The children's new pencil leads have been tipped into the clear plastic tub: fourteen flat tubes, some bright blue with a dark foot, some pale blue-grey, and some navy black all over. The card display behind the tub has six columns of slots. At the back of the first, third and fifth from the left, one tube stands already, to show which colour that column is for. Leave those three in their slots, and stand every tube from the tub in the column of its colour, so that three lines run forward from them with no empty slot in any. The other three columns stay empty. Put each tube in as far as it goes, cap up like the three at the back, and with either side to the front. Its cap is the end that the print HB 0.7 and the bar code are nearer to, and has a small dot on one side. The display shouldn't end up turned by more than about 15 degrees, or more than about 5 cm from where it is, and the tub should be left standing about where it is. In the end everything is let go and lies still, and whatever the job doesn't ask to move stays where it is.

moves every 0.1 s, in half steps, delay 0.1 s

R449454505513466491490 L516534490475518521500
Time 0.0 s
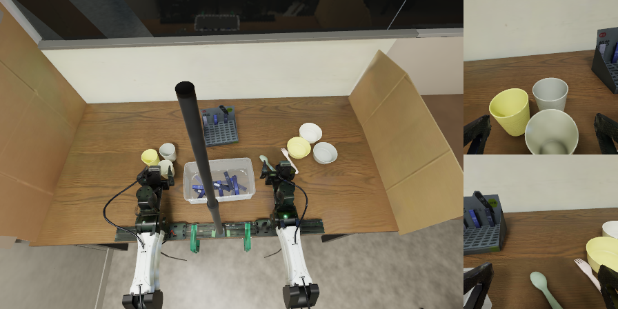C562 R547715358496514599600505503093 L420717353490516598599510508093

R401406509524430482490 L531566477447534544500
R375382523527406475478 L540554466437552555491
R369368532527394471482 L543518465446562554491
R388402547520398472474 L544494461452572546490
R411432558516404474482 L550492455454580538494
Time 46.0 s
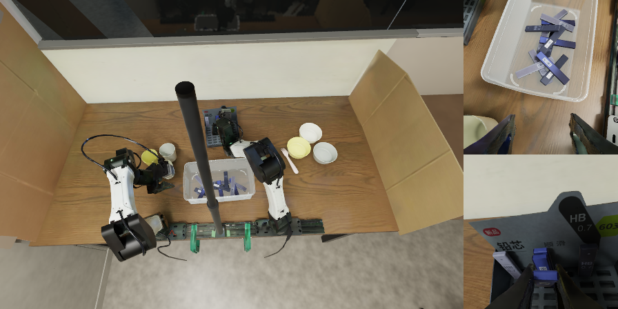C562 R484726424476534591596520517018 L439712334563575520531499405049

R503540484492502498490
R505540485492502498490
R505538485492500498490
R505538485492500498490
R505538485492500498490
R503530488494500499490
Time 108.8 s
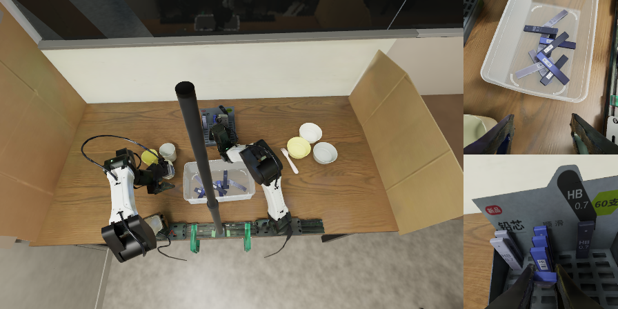C562 R481729419480534592597518514018 L439712334563575521532499405051

R520500494503502484490
R510506492499496488490
R510506492500498491490
R512506492500498491490
R512506492499498493490
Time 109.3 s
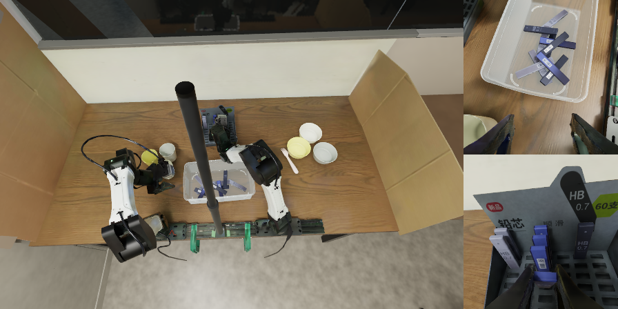C562 R481729419481534592598514515018 L439712334563575521532499405051

R512506492499498493490
R512506492499498493490
R512506492499498493490
R512506492498500495490
R511502496
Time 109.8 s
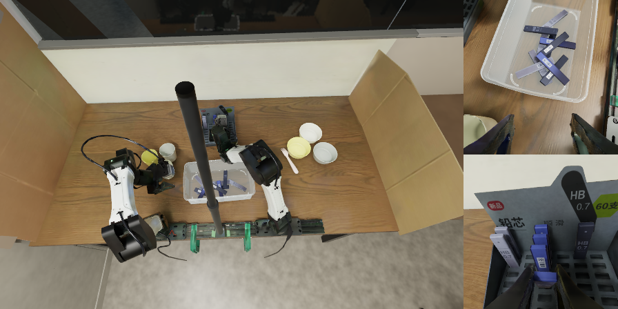C562 R481729419480534592598513516018 L439712334563575521532499405051

R511502496
R511500496
R508500497
R507500499
R502488505
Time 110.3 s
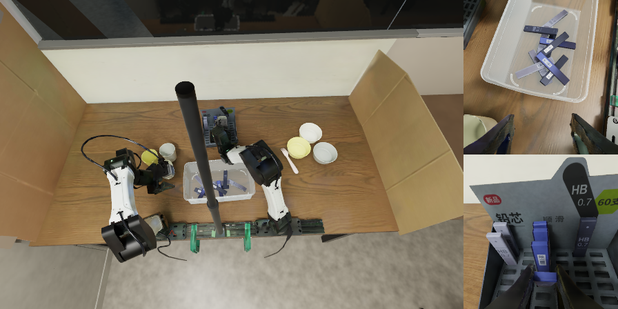C562 R482731417481536591598511517018 L439712334563575521532499405051

R502488505
R502488505
R502488505
R502488505
R503488503
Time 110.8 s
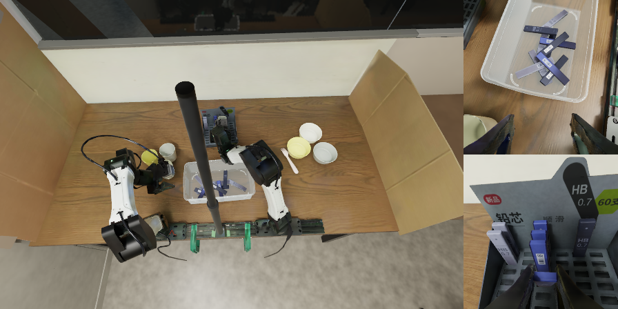C562 R482731417481536591598510517018 L439712334563575521532499405051

R503490503
R501490503
R501504503497502497490
R501518503492502494490
R497518507485500491490
R492518512482498487490
R491520514478498485490
R489518515478500485490
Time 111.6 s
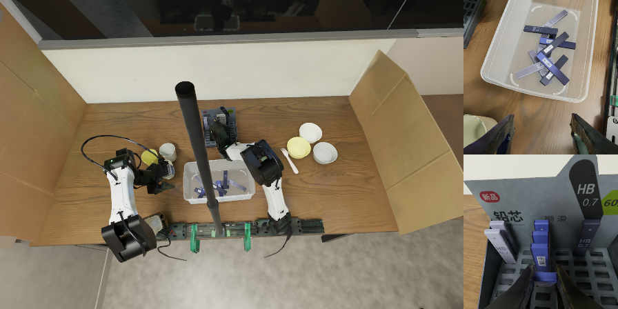C562 R482732418483545588598506516018 L439712334563575521532499405051

R485516517482500487490
R473502525489500495490
R474500523
R476500520
R477498516506500505490
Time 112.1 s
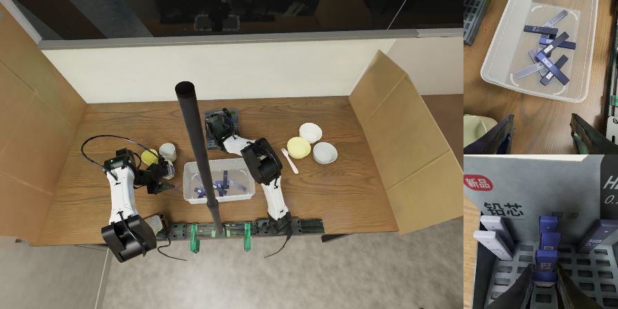C562 R482735419489559580599498515018 L439712334563575521532499405051

R476496518506500505490
R477496516506500505490
R477496516506500507490
R477496516506500507490
R477496516506500507490
R477496516506500505490
R477496516506500505490
R480496510505498504490
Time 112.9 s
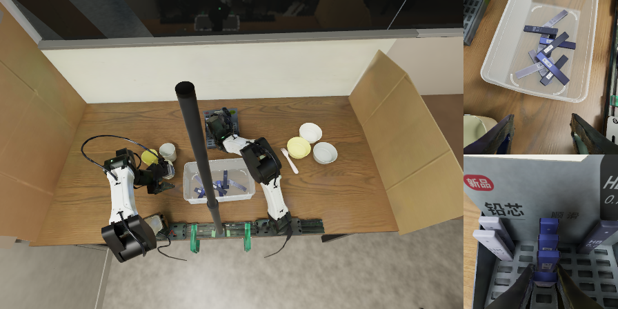C562 R482735421489557581599498515018 L439712334563575521532499405051

R483496503
R487496500
R487498499
R490498498
R494498499
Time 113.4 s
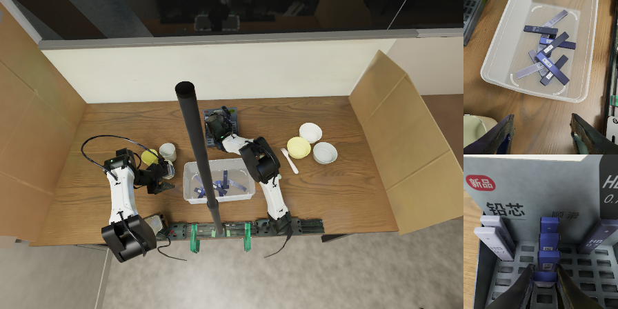C562 R481735422489556582599498514018 L439712334563575521532499405051

R494498499
R495498497
R495498497
R495498497
R496498498
R496498498
R496498498
R496498498
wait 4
R498498499499500502522
R500498500499500502522
R502498501500502500515
R505496503
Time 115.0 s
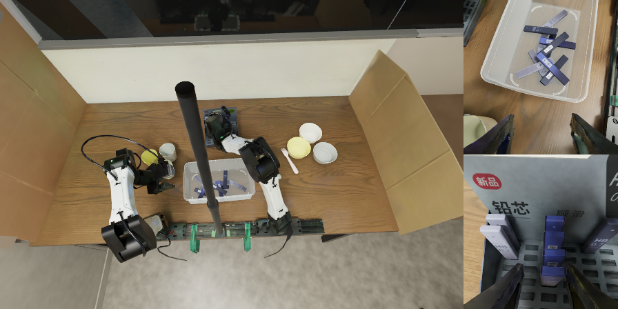C562 R480735422487556581599500516039 L439712334563575521532499405051

R505496503
R507496503
R511488490499504497500 L494508508500522520500
R515478476496504494500 L489516515500542538500
R502444463499492502500 L498514537504566553500
R484404458507482510500 L508510554511580558500
R513384466509472519500 L524510571516588560500
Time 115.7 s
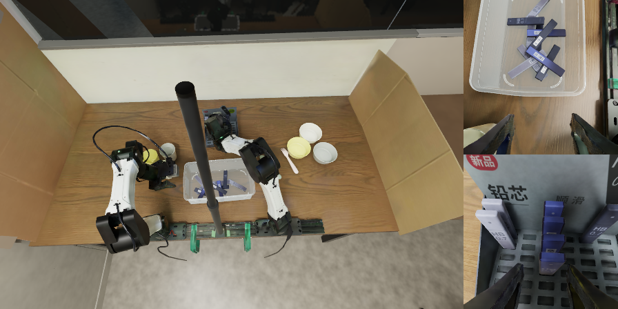C562 R480734419488560579599499516039 L442714336556583504508500400051

R547398475508464521500 L535510578521590560500
R583424479509458519500 L555512581526590558500
R608438482510456516500 L571514586531590556500
R610438463516450514500 L594518579536588550495
R602428446525444514500 L611520575539584544495
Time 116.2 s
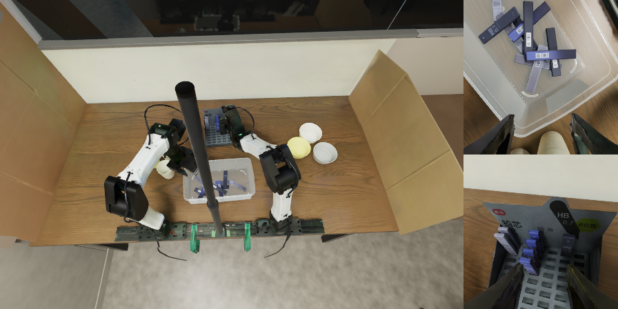C562 R494717417466551579594512532039 L457716348523597489446503416050

R597424419534438512500 L620528560538576537500
R595426401540436510500 L623534553538568533500
R587434375547436504500 L620548540536554523500
R580440356551436499500 L620560536533546515500
R571456346551444495500 L577576525521528512500
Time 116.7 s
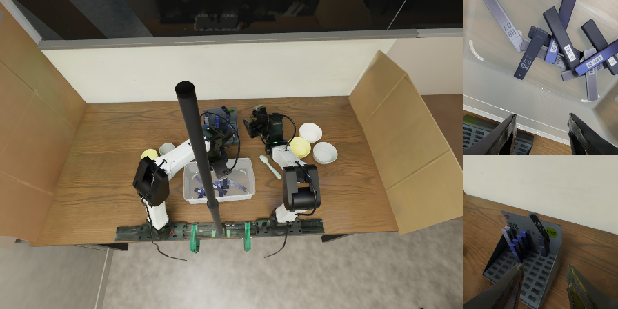C562 R520702405442528576581510558039 L485725355504600502412505453047

R566470343550450492500 L540588519512516512500
R549490366536466493500 L499584506504508515500
R537506392523478493500 L479580493498504519500
R515508430513484495500 L484552492498504514500
R503508455509488495500 L493528501502504510500
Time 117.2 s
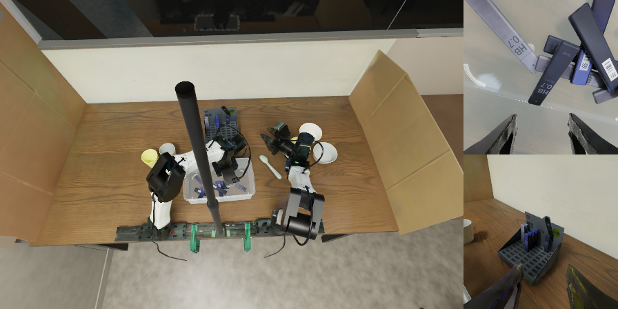C562 R535696384430511570570493571039 L492740356499600504408501461047

R496508471506492496500 L499514506506504507500
R498510475503494497500 L499512506506504507500
R501510478 L499512506506504507500
R500510480 L499512506504504506500
R499508484 L499512506504504506500
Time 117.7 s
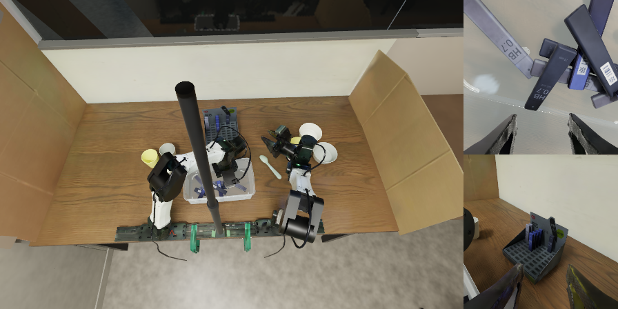C562 R535696381427510568567490573039 L491741355498600504408500462047

R500504491 L497508505
R502502496 L500502504
hold
hold
hold
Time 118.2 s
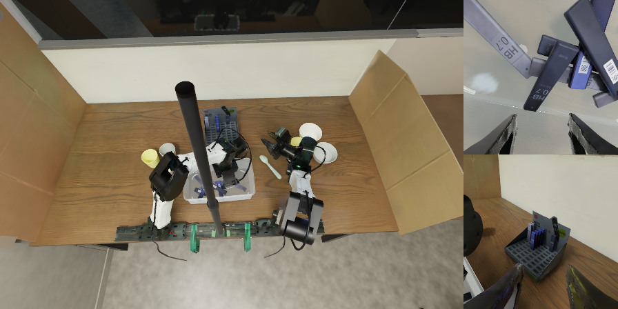C562 R535697379427510567566489574039 L491742356496600506407498463047

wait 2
L511508485487506490500
L521514470473514481500
L516520479474510484500
L507524490481502489500
L501522498488498492500
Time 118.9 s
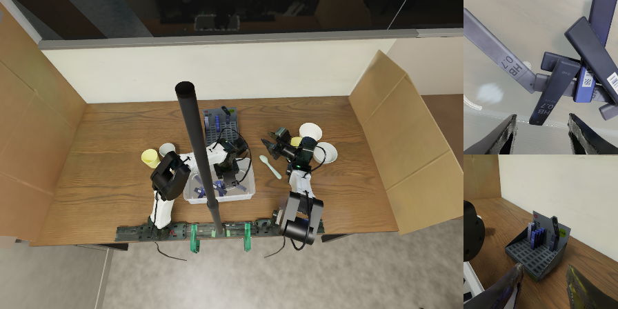C562 R535697379427510567566489574039 L493745353500600498405499469047

L498518499492496494500
L494518493493496497500
L490522489492498498500
L489520486491498500500
L487518485490498502500
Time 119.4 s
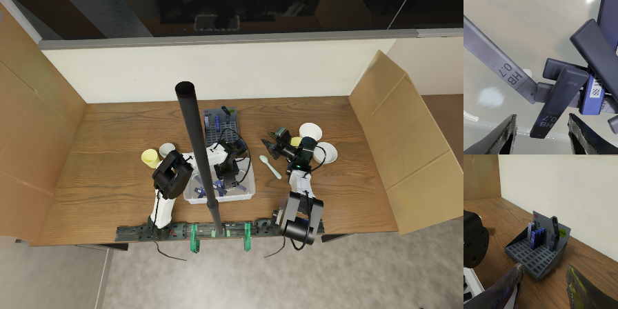C562 R535697379427510567566489574039 L494748353501600496405500469047

L492512490491496500500
L493508490494496499500
L495504491495498497500
L494504493495496497500
L495502496495496497500
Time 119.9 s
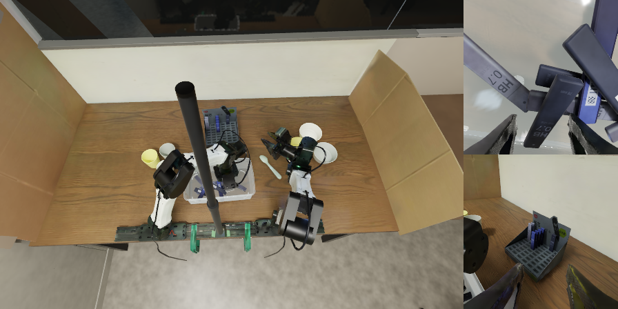C562 R535697379427510567566489574039 L493750352500600494405498469047

L497500497495496497500
L497500497496498498495
L496500498496498498495
L496500500498498499492
L497498501500498500492
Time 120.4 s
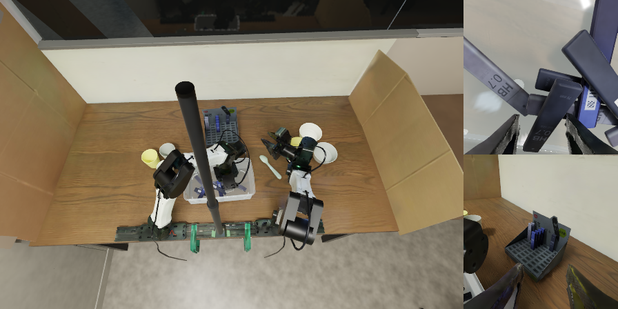C562 R535697379427510567566489574039 L493750351501600492405498469041

L498498499500498500492
L500498500500500500492
L500498500500500500492
L501498503501500498492
L501498503501500498492
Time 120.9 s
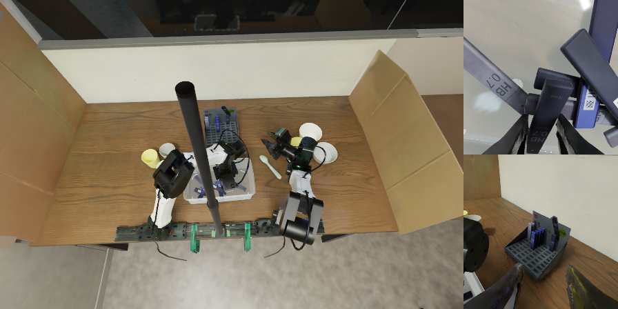C562 R535697379427510567566489574039 L492751351501600492405498468025

L500498500500500500492
L500498500500500500492
L500498500500500500492
L502498501503500499495
L502498501502500501495
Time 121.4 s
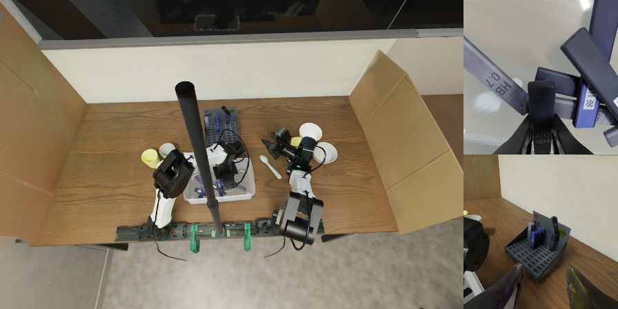C562 R535697379427510567566489574039 L492751351501600492405498468018

L500498500500500500506
hold
L504482506503500497500
L504466511
L490446493496498505500
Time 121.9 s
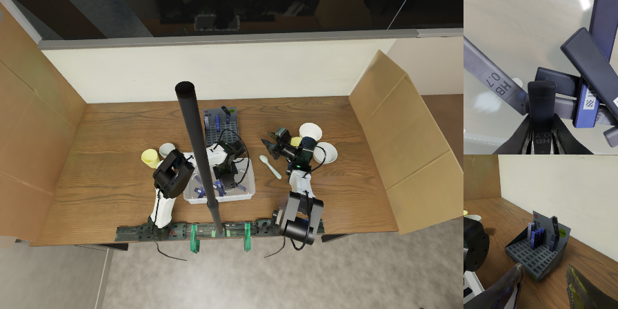C562 R535697379427510567566489574039 L492750351501600492405498468018

L478426476490498513500
L518400495497476497500
L560382517507454479500
L567392522506426472500
L548410511495408473500
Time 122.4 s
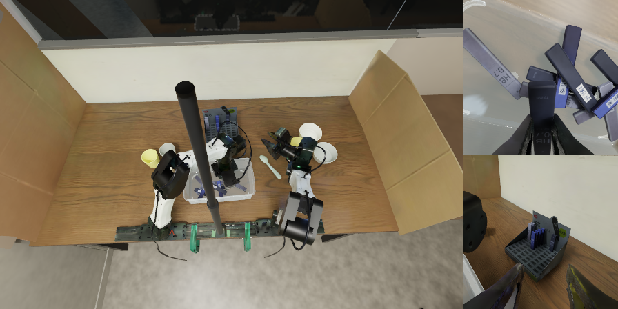C562 R535697379427510567566489574039 L492737349499599486410493457018

L527434499481396478500
L516446503473390481500
L512450503469388481500
L513454501466388482500
L510460498459390483500
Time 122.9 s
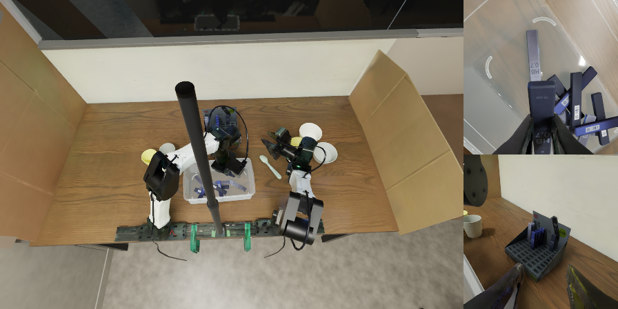C562 R535697379427510567566489574039 L495728350520596482452494412018

L508464497455392483500
L506464496449394485500
L506462496447396486500
L507460499445398486500
L504460500441398486500
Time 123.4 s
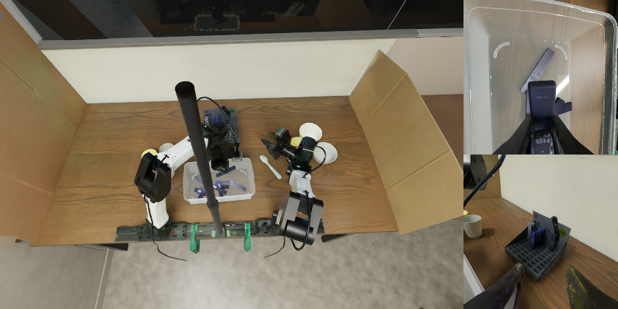C562 R535697379427510567566489574039 L495724351541589478515470406018

L503460499436400486500
L501458498432404486500
L501456498427408486500
L498454499425410485500
L498454499421414485500
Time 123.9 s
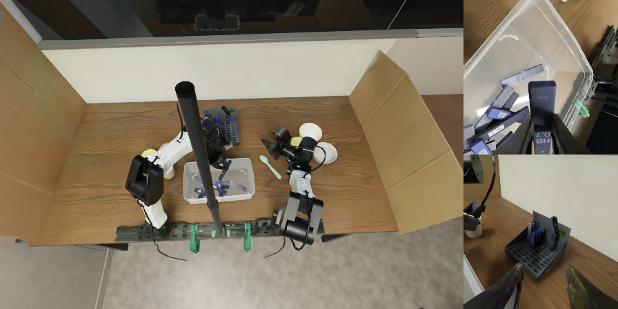C562 R535697379427510567566489574039 L494720352560577477560438449018

L496452498419416485500
R472502489501496498500 L494450499415420483500
R444502478499490497500 L490448498411422483500
R406498454503480495500 L490448498407428481500
R383490439505470494500 L488448497405432480500
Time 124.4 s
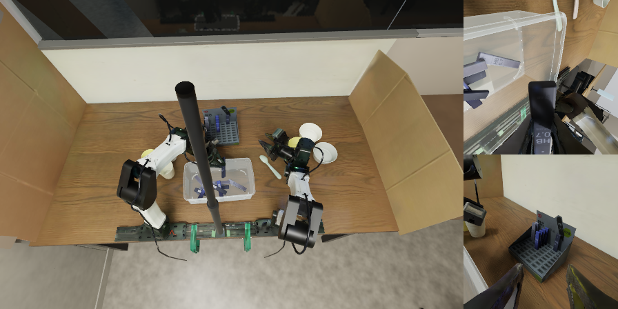C562 R532698378426511566565489575039 L491715352575563480565425511018

R417492455507478494500 L494458495430454485500
R461496480506490496500 L500468496456474491500
R488504497 L504476495479488493500
R492504498 L503482497492494494500
R490500498 L501484498495496496500
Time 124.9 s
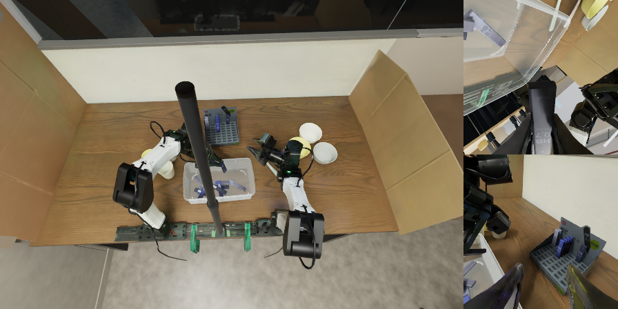C562 R518696370419512557555486582039 L490710352585550481551435557018

R490500498 L501486498
R492500498 L500488500
R496500498 L500492500
hold
hold
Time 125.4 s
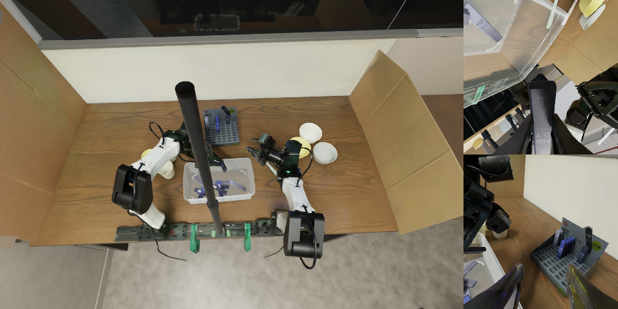C562 R517696370418512556554486583039 L490708352586548482549436559018

hold
R459498465501488498505 L493490501474484495500
R418496434504476495505 L484478501445468490500
R402490406511466496500 L475474497425460485500
R409488401513466495500 L475474493419460485500
R432494413510472498500 L478482490431470488500
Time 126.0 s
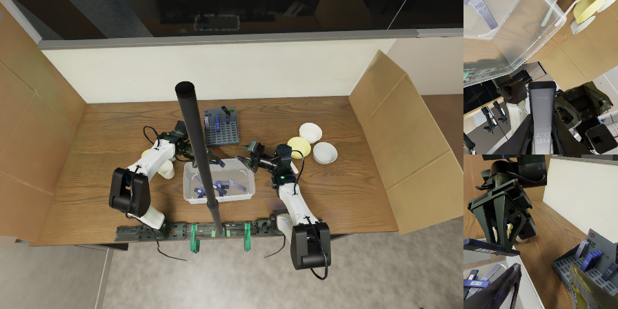C562 R503695357410512542539482590043 L487705353591540486535448578018

R450492428511476501500 L483486490442478491500
R476498462504488500500 L490492493463488494500
R491500487 L496498494478494496500
L501502494487498499500
L501502494491498500500
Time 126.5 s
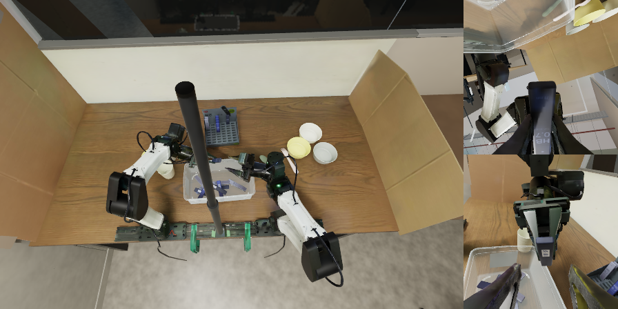C562 R495694346405510529526477594043 L484703352594532488522468592018

L500502496
hold
L501504498
L501504498
hold
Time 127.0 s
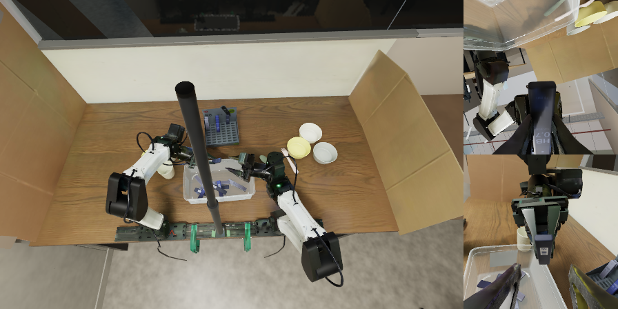C562 R495694346405510530527477594043 L484703352594532488521472594017

hold
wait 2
R487494509505502498500
R476490518508504497500
R466488522508502497500
R462482524510502498500
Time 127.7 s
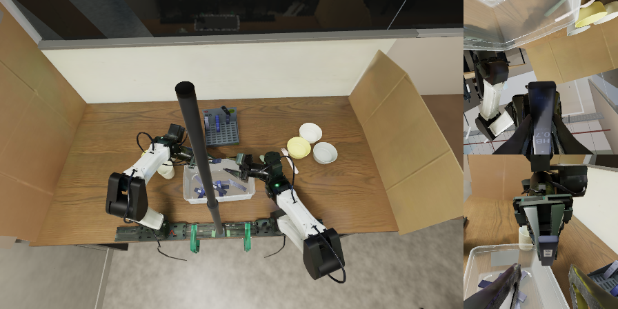C562 R492696346405512529526477594043 L484703352594532488521472594017

R464480521509500500500
R468482516506500501500
R476486513
R481486509504500502500
R488486508
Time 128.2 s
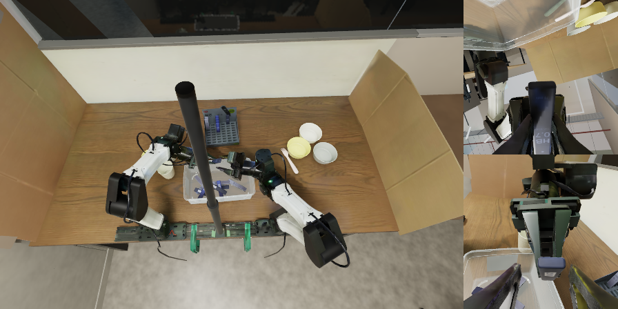C562 R486697348405514527523475594043 L484703352594532488521472594017

R494482508
R496480509
R497478507505500504500
R497478507
R497478507
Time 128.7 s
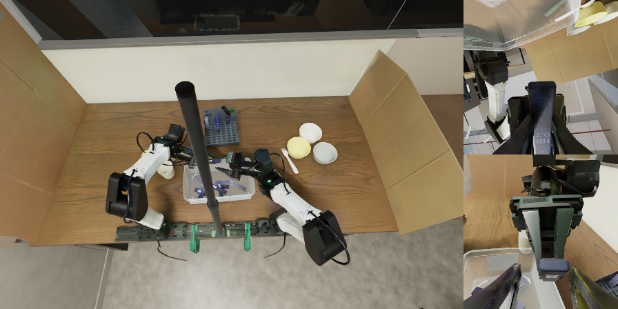C562 R485697348405514527523475594043 L484703352594532488521472594017

R497484505504500502491
R499492502502500501491
R500496500500500500482
R500500500500500500482
R500500500500500500482
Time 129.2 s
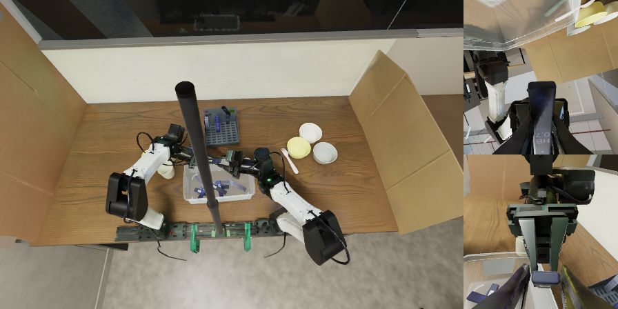C562 R484695349405513527523474594024 L484703352594532488521472594017

R500500500498500499486
R500500500500500500487
R500500500500500500492
R500500500500500500492
R500500500500500500492
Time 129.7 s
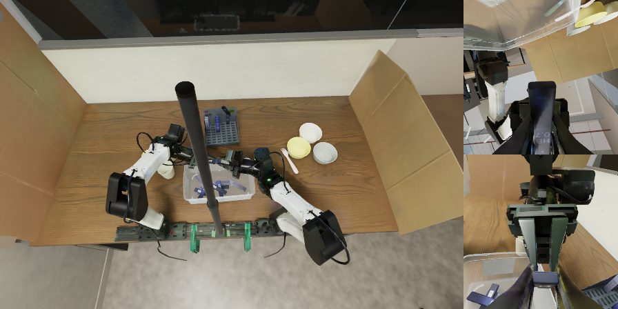C562 R484695349405513527523474594018 L484703352594532488521472594017

hold
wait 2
L499500502500500500523
L500500500500500500523
L500500500500500500512
hold
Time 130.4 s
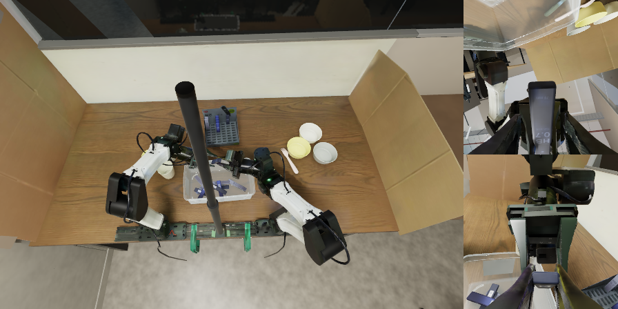C562 R484695349405513527523474594018 L484703352594532488521472594039

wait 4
L480500495513508501500
L460500490528514502500
L446498508567518502500
R503500503 L441498523604520504500
R509500553488526501490 L439500518619526509500
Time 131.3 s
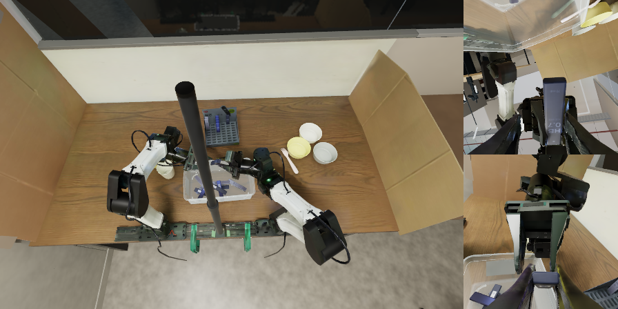C562 R484695348404513526522474594018 L479704349593533486525470592040

R515502597474548503490 L438500506621530514500
R517506640464564507490 L437500497623536520500
R523510660459572507490 L439504494622538521500
R530520668460576510490 L440510487618542526506
R539526668461578513490 L440516481614544529506
